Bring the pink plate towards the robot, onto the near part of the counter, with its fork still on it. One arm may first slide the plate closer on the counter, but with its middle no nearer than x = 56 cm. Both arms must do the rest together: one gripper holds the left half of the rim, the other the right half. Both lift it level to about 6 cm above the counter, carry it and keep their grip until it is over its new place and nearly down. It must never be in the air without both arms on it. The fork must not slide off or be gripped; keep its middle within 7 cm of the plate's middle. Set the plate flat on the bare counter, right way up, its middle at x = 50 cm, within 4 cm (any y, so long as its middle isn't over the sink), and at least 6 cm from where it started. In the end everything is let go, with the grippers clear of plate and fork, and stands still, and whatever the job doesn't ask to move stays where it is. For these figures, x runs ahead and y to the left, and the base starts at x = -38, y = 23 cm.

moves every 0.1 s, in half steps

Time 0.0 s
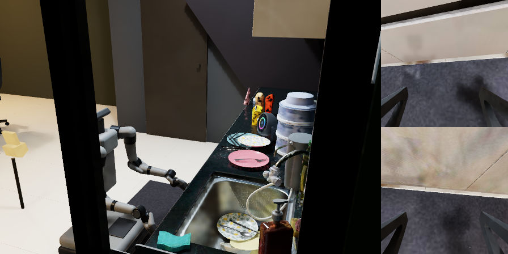C521 R466827636566565463467481408089e359775687 L511829769575565488466522409089e397776799

R500486500e500486500 L500486500e500486500
R497476497e500472500 L504468499e500472500
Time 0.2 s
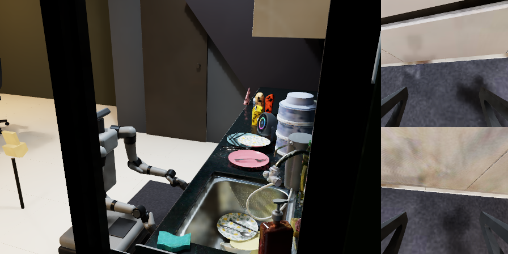C521 R466826636566565463467481408089e359774687 L511828769575565488466522409089e397775799

R497464499e500460500 L503456497e500460500
R497458499e500456500 L501454497e500456500
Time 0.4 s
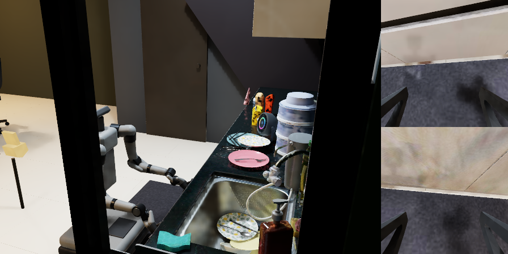C521 R466824636566565463467481408089e359772687 L511826769575565488466522409089e397773799

R497458499e498456501 L502452499e500456500
R497460499e498456501 L502452499e500456500
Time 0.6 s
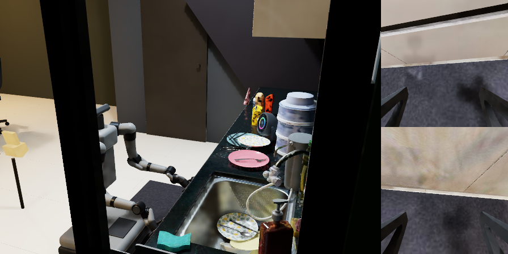C521 R466820636566565463467481408089e359768687 L511821769575565488466522409089e397768799

R497458499e500456500 L502452499e500456500
R497458499e498456501 L502454499e500456500
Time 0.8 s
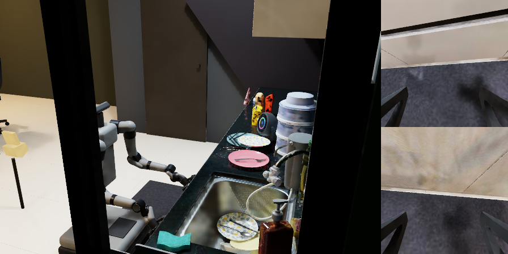C521 R466817636566565463467481408089e359765687 L511819769575565488466522409089e397766799

R497458499e498456501 L501452497e500456500
R497460499e498456501 L501452497e500456500
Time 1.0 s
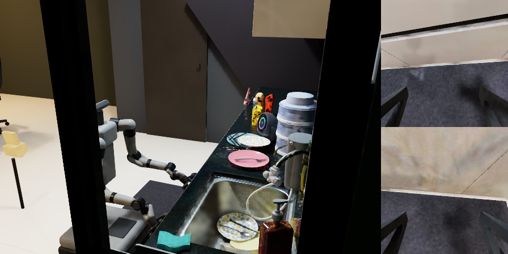C521 R466813636566565463467481408089e359761687 L511814769575565488466522409089e397761799

R497458499e500456500 L502454499e500456500
R497458499e498456501 L502454499e499456498
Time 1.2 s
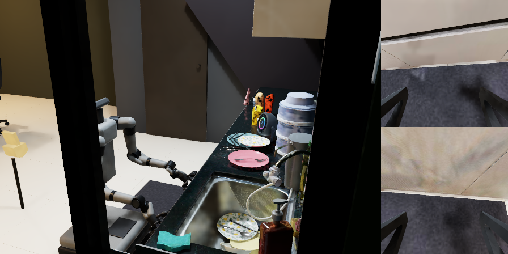C521 R466809636566565463467481408089e359757687 L511811769575565488466522409089e397758799

R497460499e498456501 L501452497e499456498
R497460499e498456501 L501452497e500454500
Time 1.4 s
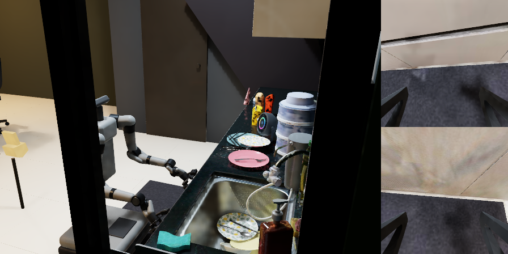C521 R466806636566565463467481408089e359754687 L511807769575565488466522409089e397754799

R497458499e498456501 L502454499e500454500
R497456499e498456501 L502454499e500454500
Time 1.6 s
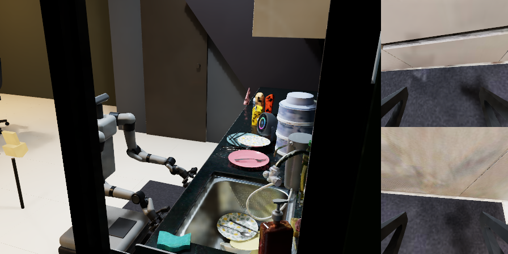C521 R466803636566565463467481408089e359751687 L511805769575565488466522409089e397752799

R497458499e498456501 L501454497e500456500
R497458497e500456500 L501454497e500456500
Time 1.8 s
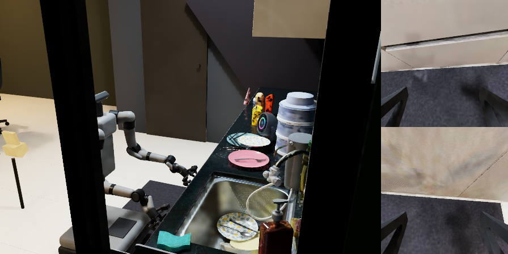C521 R466799636566565463467481408089e359748687 L511801769575565488466522409089e397748799

R497458497e500456500 L502454499e500456500
R497458499e500456500 L502452499e500456500
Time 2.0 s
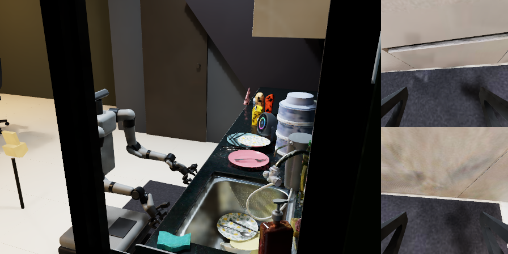C521 R466795636566565463467481408089e359743687 L511797769575565488466522409089e397744799

R497458499e500456500 L502454499e500456500
R497460499e500456500 L502452499e500456500
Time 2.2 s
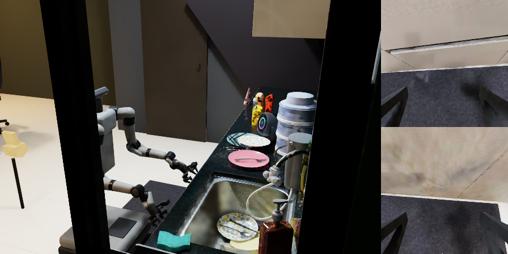C521 R466792636566565463467481408089e359740687 L511793769575565488466522409089e397740799

R497458499e500456500 L501452497e500456500
R497458499e498456501 L501454497e500456500
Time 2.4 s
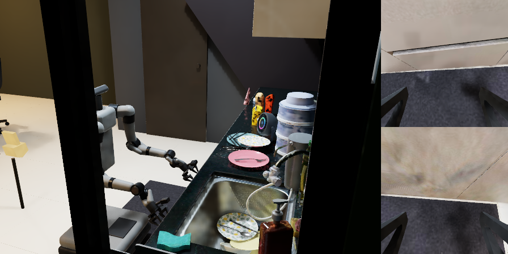C521 R466788636566565463467481408089e359736687 L511790769575565488466522409089e397737799

R497460499e498456501 L502454499e500456500
R495460498e498456501 L502452499e500456500
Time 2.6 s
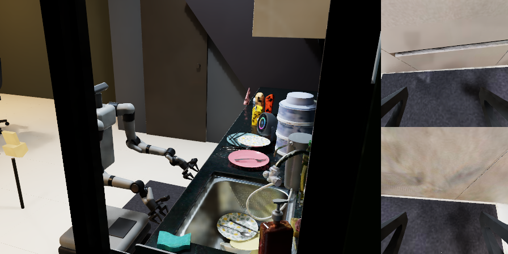C521 R466785636566565463467481408089e359733687 L511786769575565488466522409089e397734799

R495458498e498456501 L502454499e500454500
R497458499e500454500 L499454498e500454500
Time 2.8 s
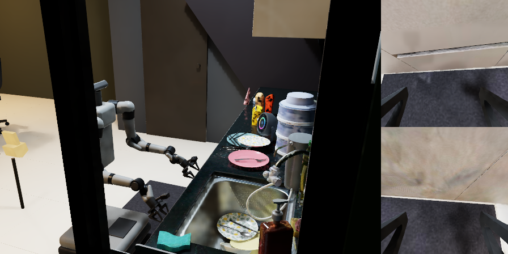C521 R466781636566565463467481408089e359729687 L511783769575565488466522409089e397730799

R500456500e500454500 L501452497e500456500
R497456499e500456500 L502452499e500456500
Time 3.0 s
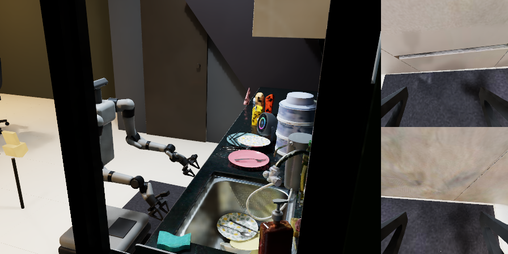C521 R466778636566565463467481408089e359726687 L511779769575565488466522409089e397726799

R497460499e498456501 L502454499e500456500
R497460499e500456500 L502454499e500456500
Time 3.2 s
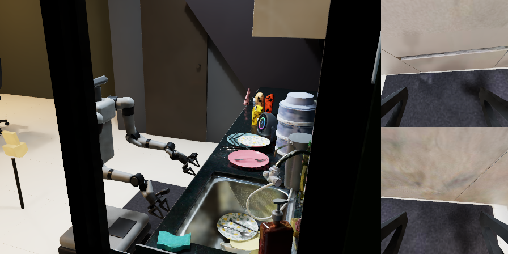C521 R466774636566565463467481408089e359722687 L511776769575565488466522409089e397723799

R497458499e500456500 L501452497e500456500
R497458499e500456500 L501452497e500456500
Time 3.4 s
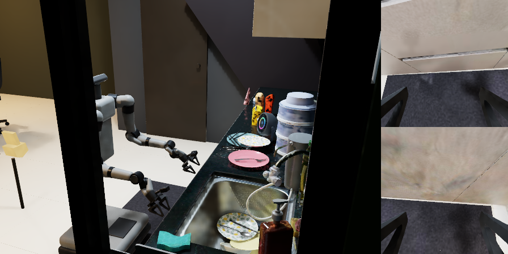C521 R466771636566565463467481408089e359719687 L511772769575565488466522409089e397719799

R497458499e500456500 L502452499e500456500
R497458499e500456500 L502454499e499456498
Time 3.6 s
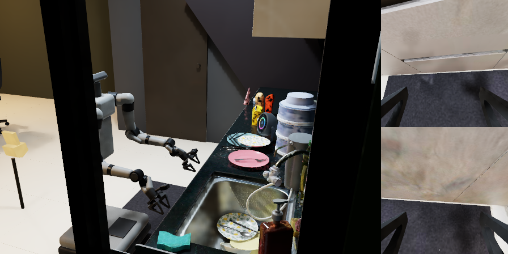C521 R466767636566565463467481408089e359715687 L511769769575565488466522409089e397716799

R497458499e500456500 L501454497e499456498
R497458499e500456500 L501454497e500456500
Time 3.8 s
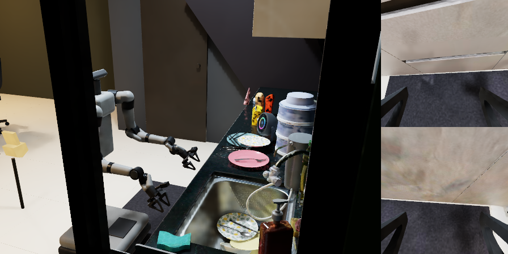C521 R466764636566565463467481408089e359712687 L511765769575565488466522409089e397712799

R497458499e500456500 L501454497e500456500
R497458499e500456500 L502454499e500456500
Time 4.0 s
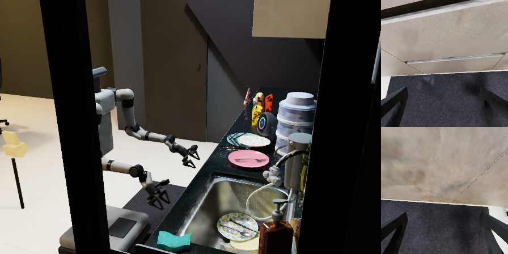C521 R466760636566565463467481408089e359708687 L511762769575565488466522409089e397709799

R497458499e500456500 L502452499e500456500
R497458499e500456500 L501452497e500456500
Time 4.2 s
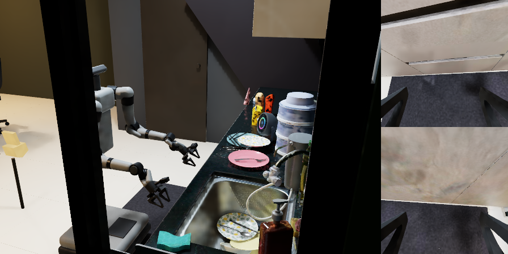C521 R466758636566565463467481408089e359706687 L511759769575565488466522409089e397706799

R497458499e500456500 L501454497e500454500
R499458498e500456500 L502454499e500454500
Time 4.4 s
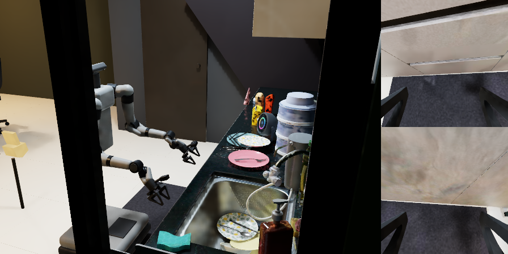C521 R466753636566565463467481408089e359701687 L511755769575565488466522409089e397702799

R500458500e500456500 L502452499e500456500
R500456500e500456500 L501452497e500456500
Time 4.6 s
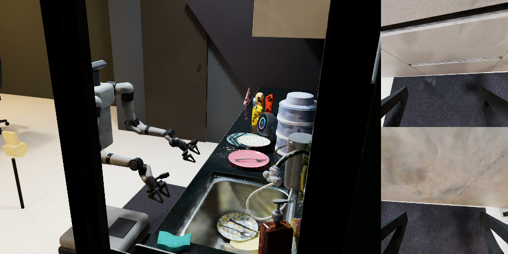C521 R466750636566565463467481408089e359698687 L511751769575565488466522409089e397698799

R498456501e500456500 L502454499e500456500
R498458501e500456500 L502454499e500454500
